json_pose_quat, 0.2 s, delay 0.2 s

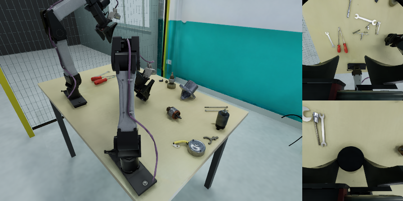R 316 34 43, 56 -1 -83, 6 -100 5, 71. L 280 354 313, 49 1 -87, -1 -100 -1, 87. Camera -177 -644 529, 53 66 -53, 78 -63 0
{"right": {"position": [0.316, 0.034, 0.043], "rotation": [0.017, 0.956, 0.034, 0.292], "gripper": 0.071}, "left": {"position": [0.280, 0.354, 0.313], "rotation": [0.006, -0.968, 0.006, -0.251], "gripper": 0.087}}

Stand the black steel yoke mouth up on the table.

{"right": {"position": [0.341, 0.028, 0.060], "rotation": [-0.009, 0.990, -0.002, 0.140], "gripper": 0.050}, "left": {"position": [0.280, 0.354, 0.314]}}
